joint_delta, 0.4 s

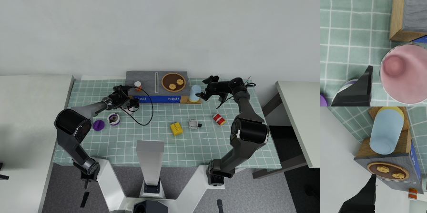R joints -10 94 -68 47 51 77, 406 -246 185, 49 50 -72, -85 47 -26, 80. L joints -27 98 -58 22 37 -52, 353 168 78, 39 4 -92, 12 -99 0, 93. Camera -162 -24 914, 52 0 -85, 3 -100 2

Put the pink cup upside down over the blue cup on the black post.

R539372586527441408501 L506527502510478486501
